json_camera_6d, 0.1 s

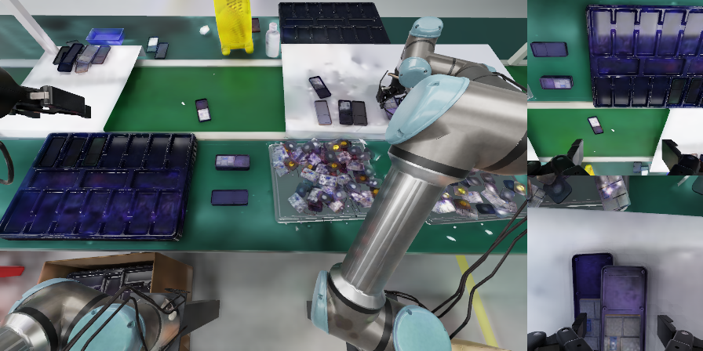R 513 -282 919, 18 43 89, -98 14 13, 80. L -368 -116 426, -1 -4 100, -100 0 -1, 88. Camera 762, 0 -46 -89
{"right": {"position": [0.513, -0.282, 0.919], "rotation": [0.071, 0.893, -0.445, -0.982, 0.141, 0.126], "gripper": 0.080}, "left": {"position": [-0.368, -0.116, 0.426], "rotation": [0.003, 0.999, 0.038, -1.000, 0.003, -0.008], "gripper": 0.088}}

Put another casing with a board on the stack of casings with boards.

{"right": {"position": [0.513, -0.281, 0.921], "rotation": [0.071, 0.893, -0.445, -0.980, 0.145, 0.133], "gripper": 0.040}, "left": {"position": [-0.368, -0.116, 0.426], "rotation": [0.003, 0.999, 0.038, -1.000, 0.003, -0.008], "gripper": 0.088}}
